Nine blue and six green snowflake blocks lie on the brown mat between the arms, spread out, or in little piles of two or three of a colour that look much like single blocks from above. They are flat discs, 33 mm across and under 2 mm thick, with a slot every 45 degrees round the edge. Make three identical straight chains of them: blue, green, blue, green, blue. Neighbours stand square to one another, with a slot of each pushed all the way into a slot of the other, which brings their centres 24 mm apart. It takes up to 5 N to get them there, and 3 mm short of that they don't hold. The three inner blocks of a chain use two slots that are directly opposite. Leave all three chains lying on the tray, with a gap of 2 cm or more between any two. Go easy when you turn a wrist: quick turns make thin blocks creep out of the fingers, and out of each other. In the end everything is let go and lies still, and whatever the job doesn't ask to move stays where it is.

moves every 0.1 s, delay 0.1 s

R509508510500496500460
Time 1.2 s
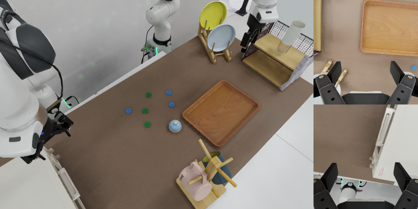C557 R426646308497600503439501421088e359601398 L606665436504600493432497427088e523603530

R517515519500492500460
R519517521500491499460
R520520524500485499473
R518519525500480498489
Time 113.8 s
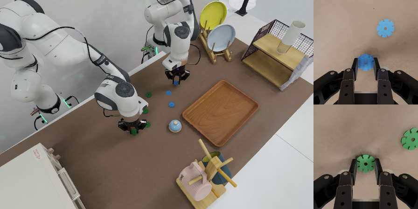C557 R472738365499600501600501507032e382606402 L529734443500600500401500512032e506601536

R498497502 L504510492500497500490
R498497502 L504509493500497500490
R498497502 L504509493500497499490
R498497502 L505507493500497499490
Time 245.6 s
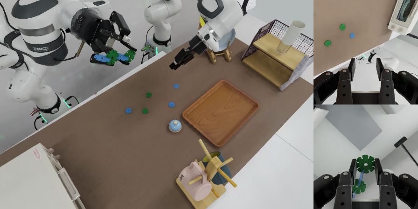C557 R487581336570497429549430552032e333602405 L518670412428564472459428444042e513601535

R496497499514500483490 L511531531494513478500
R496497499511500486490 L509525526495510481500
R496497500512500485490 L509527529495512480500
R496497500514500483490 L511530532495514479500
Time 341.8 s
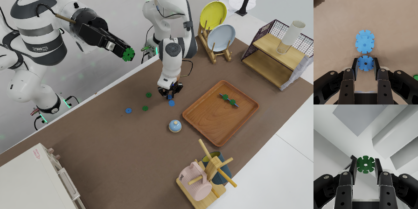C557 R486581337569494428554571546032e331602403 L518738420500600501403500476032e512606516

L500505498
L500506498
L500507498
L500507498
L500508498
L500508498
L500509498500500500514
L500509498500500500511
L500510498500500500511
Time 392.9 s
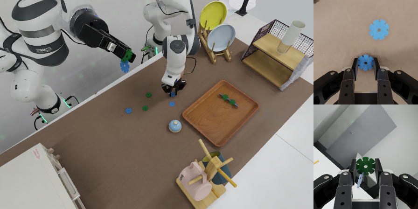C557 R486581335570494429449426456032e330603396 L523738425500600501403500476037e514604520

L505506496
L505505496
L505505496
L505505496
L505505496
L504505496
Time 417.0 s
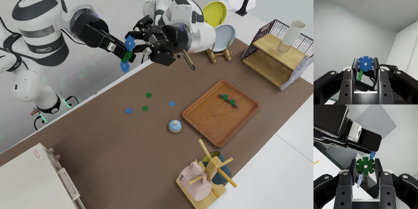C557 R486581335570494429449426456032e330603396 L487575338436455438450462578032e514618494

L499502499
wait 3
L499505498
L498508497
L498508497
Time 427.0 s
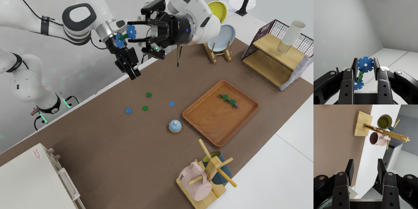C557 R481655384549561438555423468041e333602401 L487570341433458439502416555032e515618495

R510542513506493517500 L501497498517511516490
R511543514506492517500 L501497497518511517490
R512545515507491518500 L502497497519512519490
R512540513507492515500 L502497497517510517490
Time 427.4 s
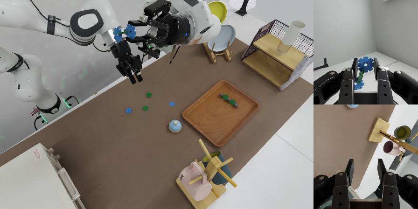C557 R481667388542572444570435470041e339601401 L487570341433458439523410536032e515618495

R512542514508491515500 L503497497518511517490
R512544514508490516500 L503497496520512518490
R511538512508491514500 L503498496517510516490
R511541512508490515500 L503497496518511517490
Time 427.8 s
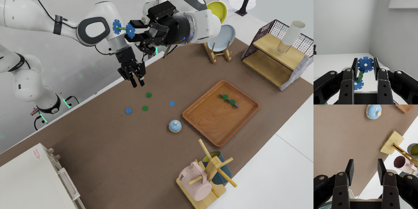C557 R481679392535581453583450474041e345600402 L487570341432458440543411514032e515618495

R511544513509489515500 L503497496520512519490
R510538511508491513500 L503498495517510516490
R511541510509490513500 L504497495518510518490
R511544510510489514500 L504497495520511519490
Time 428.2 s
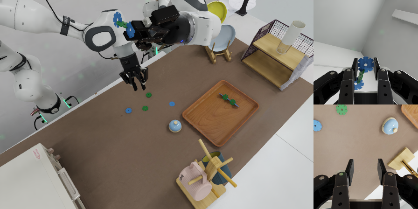C557 R482690396527589462592465481041e351600402 L487569342432458440558419491032e516618495

R511537508509491511500 L503498495517510516490
R511540507510490512500 L503498495518511517490
R511544508511488512500 L504498495520512520490
R510537506510490510500 L504498495517510517490
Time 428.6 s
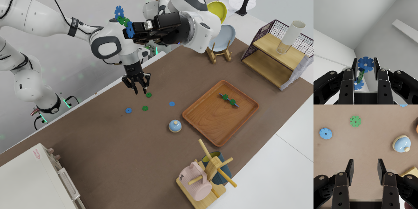C557 R482701399518595474597479489041e358600404 L487569342432458440569434468032e516618495

R511540504510490510500 L504498494518510518490
R511543504512489511500 L504499494521512519490
R511536503510491509500 L504499494517509516490
R512540501510490509500 L505499494518511517490
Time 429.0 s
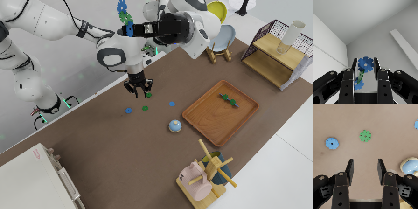C557 R482712402509599487600491500041e366601405 L487569342432458440573456448032e516618496

R512543501512489509500 L505498494520511519490
R512536500510491507500 L505499494517510516490
R512536495506495505500 L505499494516509516490
R512534493503498502500 L505498494515509515490
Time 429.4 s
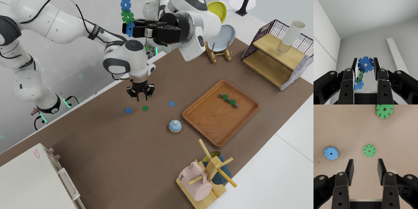C557 R482722404501600498599499512041e374603408 L487569342432458440572480433032e516617496

R510532494 L505499494515508515490
R509528494 L505499493512507512490
R508525494 L505499493512507512490
R507522494 L505500493512507512490
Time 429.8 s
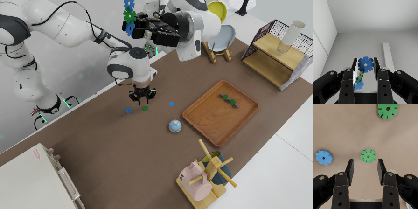C557 R483729403499600500599501514041e380605410 L487569342432458440567500425032e517617496

R506519495 L506500493512506512490
R505518495 L506500493511506511490
R505517495 L506500493510505510490
R504517495 L505500493511506511490
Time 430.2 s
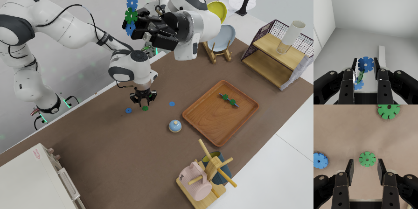C557 R484733403499600499599501514041e382607410 L487569342432458440560516422032e517617496

R504518495 L505500493512507512490
R504515495 L505500493509505509490
R503513495 L506500493505502506490
R503510495 L506500492502500503490
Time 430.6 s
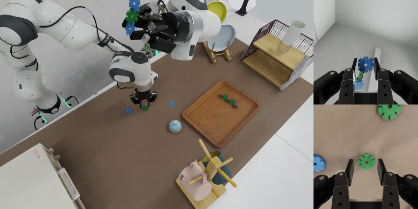C557 R484736403499600499599501515041e384607411 L487569342432458440553530420032e517617496

R503508495 L506500492
R503508495 L506500493
R503508495 L506500493
R502507495 L505500493
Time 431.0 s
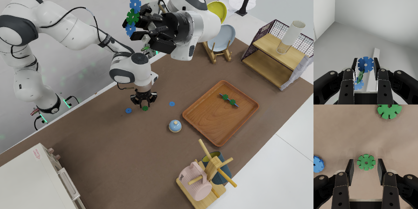C557 R484736403499600500599501514041e385608411 L487569341433458439552531421032e517618496

R501506497 L504498495
R501503499 L502498496
L500498498
hold
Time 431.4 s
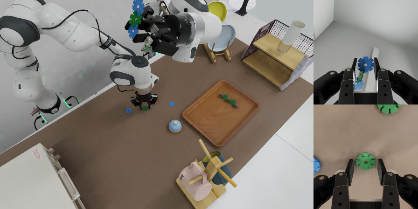C557 R485738402500600501599500513041e386608411 L489569340433457439552532421032e518619494

R500498501
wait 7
R500499500
R500500500
R500501500
R500503500
R500503500
R500504500
R500505500
R500505500
R499506500
R499506500
R499506500
R499506500
R499506500
R499506500
R499506500
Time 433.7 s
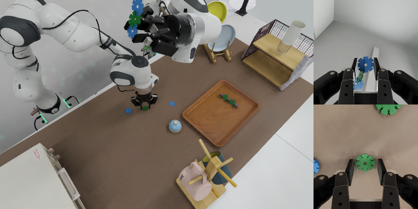C557 R485739402500600501599500513041e386608411 L488569339434457439552532421032e518619494

R499505500
R500502500
hold
hold
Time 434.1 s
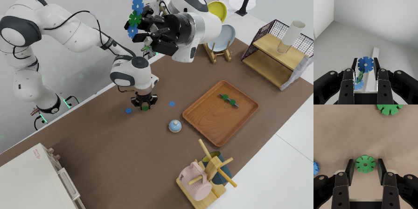C557 R485740402500600501599500513041e387609411 L488569340433457439552532421032e518619494

R500501500500500501495
R500502500500500501495
R500502500500500501491
R500502500500500501495
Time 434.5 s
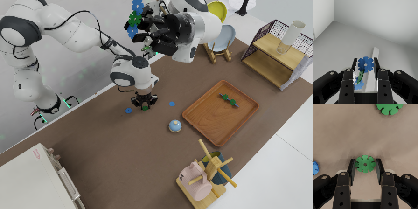C557 R485739402500600501599500513037e387609411 L488569340433457439552532421032e518619494

R500502499
R499501499
hold
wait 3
R499495499500500501468
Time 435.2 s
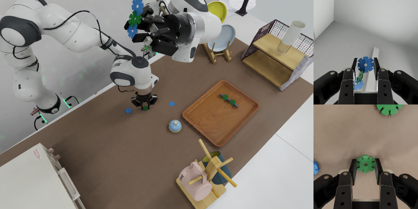C557 R485739402500600501599500513033e387608411 L488569340433457439552532421032e518619494

R499489499500500501468
R499469499499499500468
R499450499498497499490
R499433497494492496490
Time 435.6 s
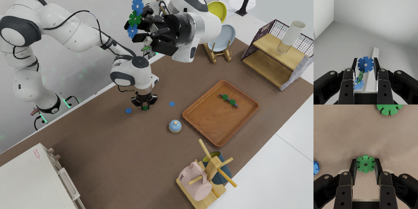C557 R485738402499600501599500513032e386608411 L488569340433457439552532421032e518619494

R497422495490488492490
R493420491487486491490
R489422488485486490490
R485427484485486490490
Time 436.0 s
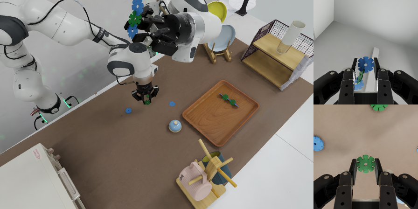C557 R488721401506600493596496526032e377604408 L488569340433457439552532421032e518619494

R483432480484487490490
R482435475484487491490
R482436471483487491490
R482438467483487491490
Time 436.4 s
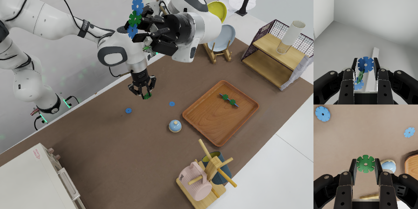C557 R488703396517597480591492541032e364601405 L488569340433457439552532421032e518619494

R482439465482486492490
R481441462482486492490
R481442460481486492490
R480443459480486492490
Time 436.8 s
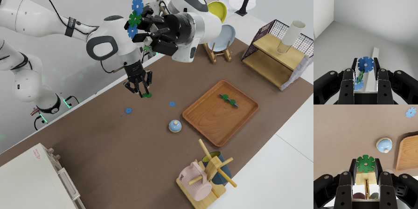C557 R487688387528591469583494555032e353600402 L488569340433457439552532421032e518619494

R480444459480487493490
R481444460480487493490
R482444461480487493490
R483445461479487492490
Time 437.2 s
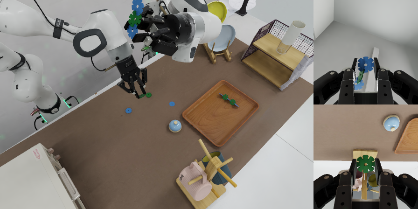C557 R485673376537582457575501566032e343601401 L488569340433457439552532421032e518619494

R484445462479487492490
R484446463479488492490
R484446463478488493490
R484445464478489493490
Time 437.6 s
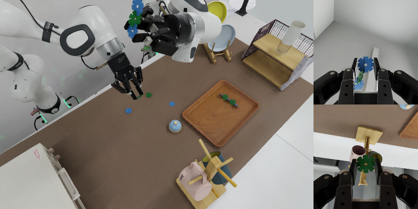C557 R483659364546571447567512573032e335602401 L488569340433457439552532421032e518619494

R485446464478489494490
R485446464478490494490
R485446464477490494490
R485445463477491494490
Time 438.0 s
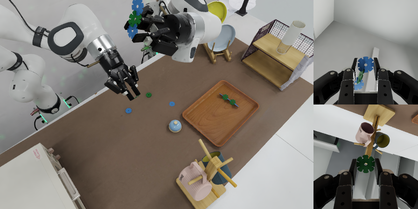C557 R482645354554557438560526576032e330603402 L488569340433457439552532421032e518619494

R485445463477492494490
R486443464477493494490
R488440466476493494490
R490437468476494495490
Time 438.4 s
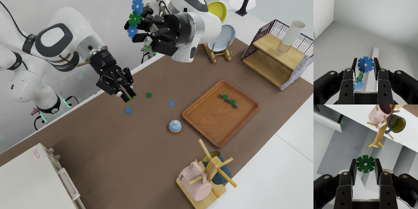C557 R481633343561541432555540573032e327604403 L488569340433457439552532421032e518619494

R491436470476494495490
R493434475476495495490
R496433478476495495490
R499432484476496494490
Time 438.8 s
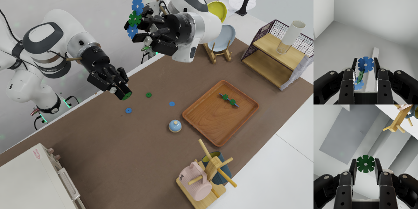C557 R480617335566523428552555565032e326604404 L488569340433457439552532421032e518619494

R502432488476497494490
R507433495478498494490
R511434501480498494490
R514438506487499495490
